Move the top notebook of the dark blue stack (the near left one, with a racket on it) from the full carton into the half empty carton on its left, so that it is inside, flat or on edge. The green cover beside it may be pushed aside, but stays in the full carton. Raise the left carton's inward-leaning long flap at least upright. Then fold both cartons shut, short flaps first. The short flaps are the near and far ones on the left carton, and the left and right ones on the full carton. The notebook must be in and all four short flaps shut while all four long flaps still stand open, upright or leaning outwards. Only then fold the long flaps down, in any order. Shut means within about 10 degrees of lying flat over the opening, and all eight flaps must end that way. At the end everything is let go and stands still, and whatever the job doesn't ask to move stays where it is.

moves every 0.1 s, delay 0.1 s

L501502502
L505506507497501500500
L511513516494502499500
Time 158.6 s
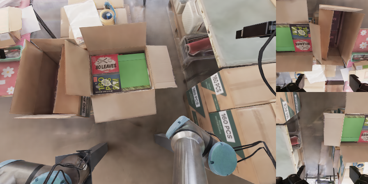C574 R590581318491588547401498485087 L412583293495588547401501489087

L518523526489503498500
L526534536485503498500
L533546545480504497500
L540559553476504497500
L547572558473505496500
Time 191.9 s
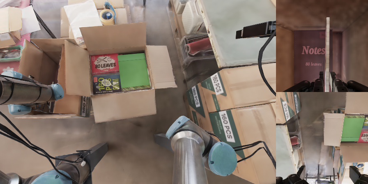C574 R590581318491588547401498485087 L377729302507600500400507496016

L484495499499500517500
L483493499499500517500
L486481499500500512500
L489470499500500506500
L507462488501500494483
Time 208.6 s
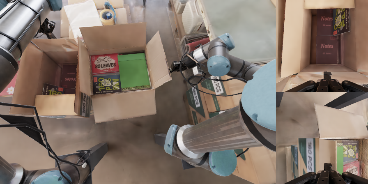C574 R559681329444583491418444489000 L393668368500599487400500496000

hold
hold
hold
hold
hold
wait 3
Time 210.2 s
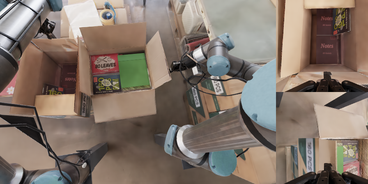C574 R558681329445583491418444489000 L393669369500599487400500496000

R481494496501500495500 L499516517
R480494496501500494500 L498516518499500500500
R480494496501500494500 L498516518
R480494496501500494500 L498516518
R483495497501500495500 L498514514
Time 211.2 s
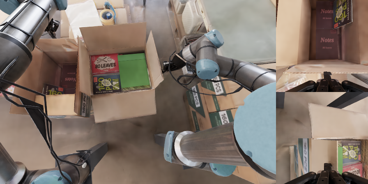C574 R546678327454589492412454488000 L393678379501599486400500496000

R479499496501500494500 L498513520
R478499496501500494500 L498514520
R480499496501500495500 L498513519
R480502496501500495500 L499515512
R480504496501500496500 L500517506
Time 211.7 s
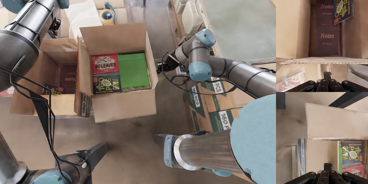C574 R541678326459591493410458488000 L392681384501599486400500496000

R480506496501500496500 L500520500
R480508496501500496500 L500521497
R483508496500500496500 L500521495
R484510497500500497500 L501516489
R484512497 L501511485
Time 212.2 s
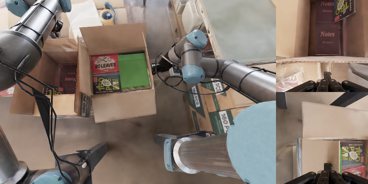C574 R534680325463593494408462487000 L392688385501599486400500496000

R485514497 L501507480
R484515497501500498500 L502501478
R485516496 L502499477
R484516496 L502499476
R485517496500500498500 L502499476
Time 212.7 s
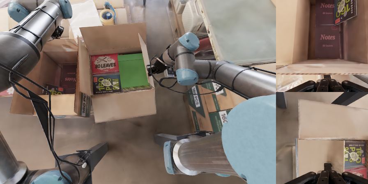C574 R530683325464593494408464487000 L392690379501599486400500496000

R485517496 L502499475
R488514497 L501499480
R488514497 L501502481
R488514497500500498500 L501505483502500500500
R487515497 L501508482
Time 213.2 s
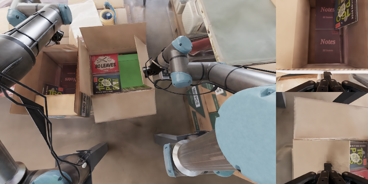C574 R525688324466594494407465487000 L393691372501599486400500496000

R487516497 L501510482503500500500
R486517497500499498500 L501512481503500500500
R486517497 L501512481503500500500
R486517497501499498500 L501513481503500500500
R486517498 L501513481503500500500
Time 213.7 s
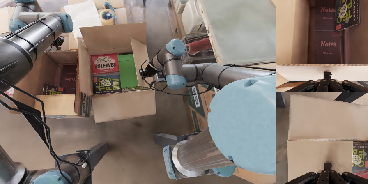C574 R522692323467594494407467487000 L393694367501599488400500496000

R489514498 L501510484
R491515498501500498500 L501511485503500500500
R493517498 L501513487503500500500
R494519498500500498500 L501515487503500500500
R495521498500500497500 L501517487504500500500
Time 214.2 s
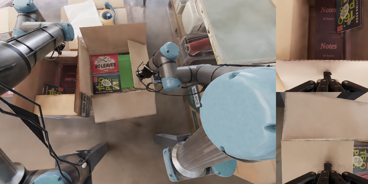C574 R518697323469595495406468486000 L394699362501600491400500496000

R495522498 L501518487504500500500
R495522499 L501518487504500500500
R495522500500500498500 L501518487504500500500
R495522500501500498500 L501518487503500500500
R497518500 L500514490
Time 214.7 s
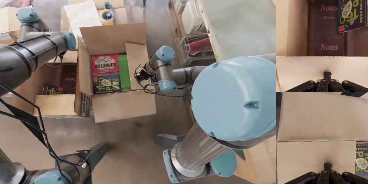C574 R517704322471596495405470487000 L394705358501600495400500496000

R497518499501500498500 L500515491503500500500
R498518499 L500517492
R498519499500500497500 L500520492503500501500
R497521499 L500522492503500501500
R498519500 L500520493503500501500
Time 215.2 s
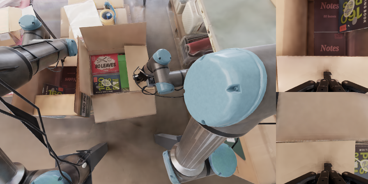C574 R516709322473596496405472486000 L394710355500600498400500496000

R498514500 L501515495
R499509500 L501510497
R517492490499498507500 L514488499502498495500
R535476479497497514500 L526468501502497491500
R552462469495495522500 L538449503502495487500
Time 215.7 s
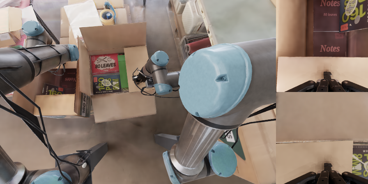C574 R517711321471596494405471486000 L395713354502600500400502495000

R563452463494494527500 L546435505502494484500
R550461470496496522500 L537446503501495487500
R553459468496496523500 L539443503501495486500
R555457467496496524500 L541440504502495486500
R562452463495495527500 L545434505502494484500
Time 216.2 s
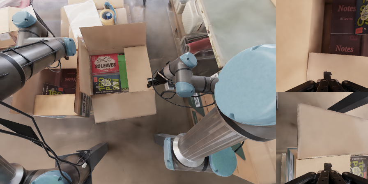C574 R533700312452587488415450484000 L406698355515599501402515490000

R567448460494494529500 L549429506503494483500
R551458468496496523500 L539444505502495487500
R535474477497497518500 L533460504502497491500
R520491486499498512500 L528476504501498495500
R511504492499499508500 L525486504
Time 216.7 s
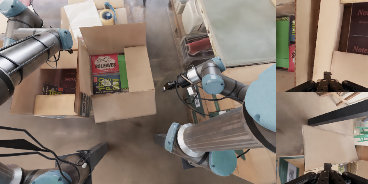C574 R550688302432571480431429483000 L419680356529596505406530485000

R506512495499499505500 L525492504
R504516496499499504500 L525495504
R503518496499499504500 L525496504
R502519496500499503500 L525497504
R502519496500499503500 L525497504
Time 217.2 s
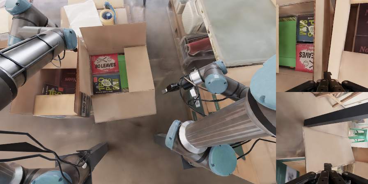C574 R552692300429567479435426483000 L426679358530595505406530485000

R501516497 L521498503
R501516497499500503500 L521499503
R502516497499500503500 L521501503
R502517496499500504500 L522502503
R502519496499499504500 L523503503500500501500
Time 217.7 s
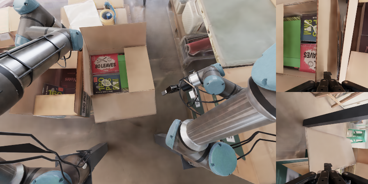C574 R552696299427565478437424483000 L432679359530595505406531485000

R502519496499499504500 L524504503
R502518497500499503500 L523505503
R502518497500499503500 L521508502499500502500
R503518497 L520511502499500503500
R503519497499499503500 L519514502499501504500
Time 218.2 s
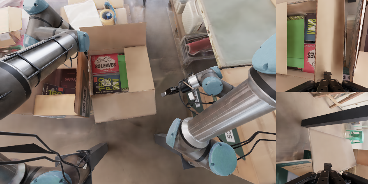C574 R553701298425562477441421483000 L439680360529596505406530485000

R503519497499499503500 L519516502500501504500
R503520496499499503500 L518516502500501504500
R502520496499499503500 L518517501500500504500
R502520496499499503500 L518517501499500504500
R502519496499499504500 L518517501499500504500
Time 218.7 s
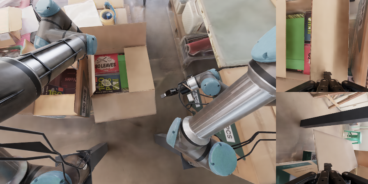C574 R553707297423559476443419484000 L444685360525597504404526485000

R502516497500500503500 L515514501499500504500
R502516497500500503500 L515515501499500504500
R502516497500500503500 L514515501500500504500
R502517497500499503500 L515516502500500504500
R502518497499499503500 L515517502500500504500
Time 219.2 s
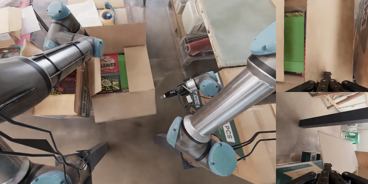C574 R554712296421556475446417484000 L449689361521598503404522485000

R502519497499499504500 L516518501499500504500
R502520496499499504500 L516519501499500505500
R502520496499499504500 L516519501499500505500
R502520496499499503500 L516519502500500505500
R502516497 L513515502500500504500
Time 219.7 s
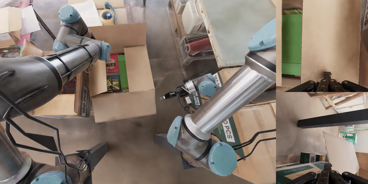C574 R554718295419553474449415484000 L453695361517599502403517485000

R499515497499499504500 L511516501500500504500
R495513498499500505500 L509517501499501504500
R492513498498500507500 L507520501499501505500
R489513498498500508500 L507522500499501505500
R488513498498500508500 L506523500499500506500
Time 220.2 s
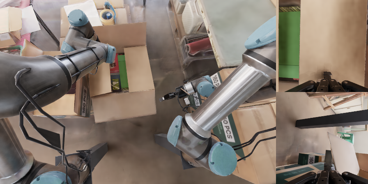C574 R553723295417548473454412485000 L457701361512599502402512485000

R489512498498499507500 L506520500500500505500
R487510499498499508500 L505520500500500505500
R486508499497499508500 L505521500500500505500
R484507500497500509500 L504522500499500506500
R482506500497500509500 L504523500499500506500
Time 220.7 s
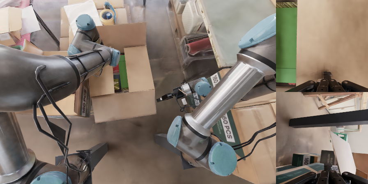C574 R550726295413541471461409487000 L458708361506600501401506485000

R481506500497500509500 L504523500499500506500
R482506500497500509500 L504523500499500506500
R486504500498500507500 L504517500500500504500
R491503500498500505500 L503511500
R495486494499500503500 L487494498500502505500
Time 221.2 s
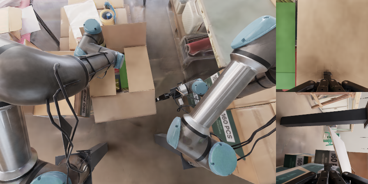C574 R545727295410532470469405490000 L459714361501600500401501485000

R499470488 L472478495499503508500
R500456487 L458464492499505511500
R502446487 L448454490499505513500
R501441495 L444449489499506513500
R500438502 L441447488499506514500
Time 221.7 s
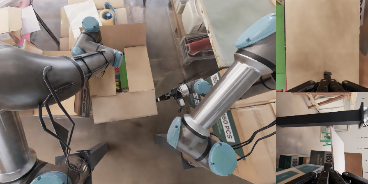C574 R545717292410531470471405490000 L449706359491600499401491489000

R498437517 L440446488499506514500
R496437530 L440446488499506514500
R496452528 L454458490499504511500
R497467522 L468471493499503508500
R498481513 L482483496500502504500
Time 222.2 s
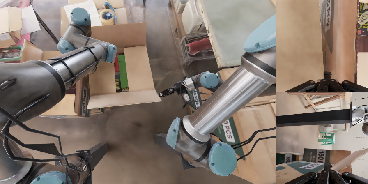C574 R544701297410531470471405490000 L434693356478598499403478495000

R499490507 L491491498
R499495503 L496495499
R500498501 L498496499
L499497500
hold
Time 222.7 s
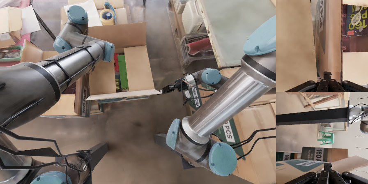C574 R544697300410531470471405490000 L430690355476597499403476496000

hold
hold
hold
hold
hold
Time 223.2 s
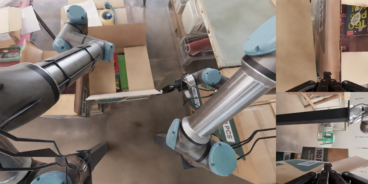C574 R544697300410531470471405490000 L430689355476597499403476496000

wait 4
R499498506 L494501499
R498496512500501498500 L488500499
R497495517 L482500499
R496494521501502497500 L478499498
R496493523501502497500 L476499498
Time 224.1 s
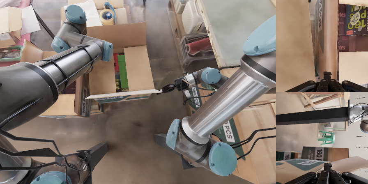C574 R543697302410532471470405491000 L428689355476597499403476496000

R496493523502502496500 L475498498
R497493524502502496500 L475498498
R497493524502501496500 L474497499
R497494520501501497500 L479497499
R497496520502502495500 L479500499
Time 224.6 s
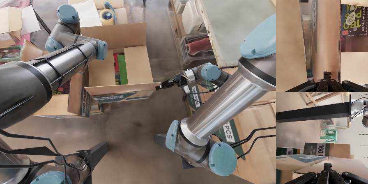C574 R542695309411535473466406490000 L421689355476597499403476496000

R496497521502504493500 L480503499
R495499523503505490500 L479506499500500499500
R494500524504506488500 L478508498
R495500521503506489500 L480509498
R494501521503506489500 L481511498499500498500
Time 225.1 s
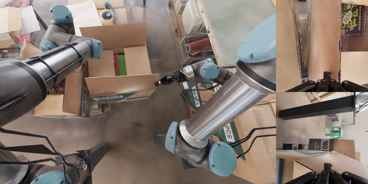C574 R541695315413544477457410490000 L415690355477597500403477496000

R494503521503505489500 L481513498500500497500
R493504522503505489500 L481514498500500497500
R492506522503505488500 L481515498500500497500
R492506522503505488500 L481516498500500497500
R492508521503505488500 L482517498500500497500
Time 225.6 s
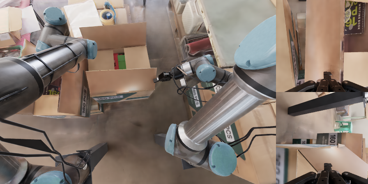C574 R539696321418554483447416490000 L409694355479598500402479496000

R493510519503504488500 L482518498500500497500
R493512518502503489500 L483519498500500496500
R494514518502502489500 L483520498500500496500
R493515517502502490500 L483520498499500496500
R494516517502502490500 L484520498499500496500
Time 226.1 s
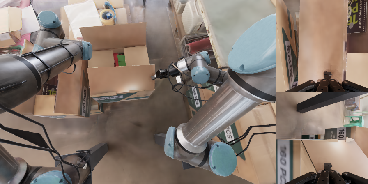C574 R537699326424563487437423490000 L405699355483599500402483495000

R494513515502502491500 L486517499500500497500
R495514514502501491500 L488518499500500497500
R495515513502501491500 L490519499500500496500
R495517513502501491500 L491521499500500496500
R495519513501500491500 L492522500500500495500
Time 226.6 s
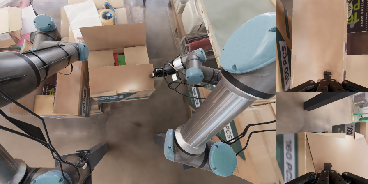C574 R536704330430571490430429490000 L401704354486599499401486495000

R495519513501500491500 L492523500500500495500
R495520513501500491500 L492524500500500495500
R495519513501500492500 L493523500500501496500
R496514510501500494500 L494517500500501497500
R497509507501500496500 L496512500
